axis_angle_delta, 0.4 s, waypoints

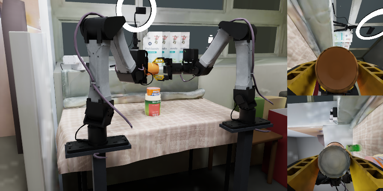R 348 -34 223, 42 91 -1, -3 0 -100, 58. L 348 33 223, 91 -41 -1, 1 -1 100, 72. Camera -745 411 353, 92 -33 -22, -33 -94 0

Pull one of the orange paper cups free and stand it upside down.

right position: -0.1 0.0 0.1; rotation: -0.42 -0.91 0.01 0.6; gripper: 5.6
left position: 0.0 0.1 -0.1; rotation: 0.32 0.68 -0.66 0.6; gripper: 9.4
